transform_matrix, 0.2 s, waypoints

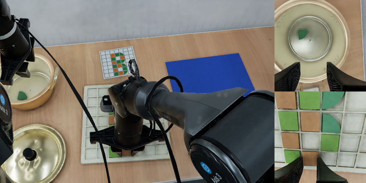R 186 -5 22, -10 7 -99, -6 -100 -7, 24. L 396 220 116, 12 2 -99, 98 -18 12, 42. Camera -31 -5 655, 51 -6 -86, -11 -99 0
right matrix: 0.993 -0.061 -0.102 0.186 -0.054 -0.996 0.073 -0.005 -0.106 -0.067 -0.992 0.022; gripper: 0.024
left matrix: 0.177 0.977 0.122 0.396 0.983 -0.180 0.018 0.220 0.040 0.117 -0.992 0.116; gripper: 0.042

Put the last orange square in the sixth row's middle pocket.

right matrix: 0.993 -0.054 -0.101 0.187 -0.047 -0.996 0.072 -0.004 -0.105 -0.067 -0.992 0.022; gripper: 0.037
left matrix: 0.178 0.976 0.123 0.396 0.983 -0.181 0.019 0.220 0.041 0.117 -0.992 0.116
